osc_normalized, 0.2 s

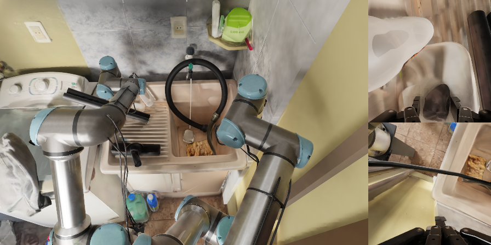R 309 -295 341, 7 -20 -98, 94 33 -1, 0. L 773 264 68, 15 -4 -99, -97 17 -15, 48. Camera -111 -31 1067, 57 -3 -82, -5 -100 0

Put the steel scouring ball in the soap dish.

[0.000, 0.000, 0.000, 0.000, 0.000, 0.000, 1.00, -0.015, 0.000, 0.085, 0.000, 0.004, 0.000, -0.09]
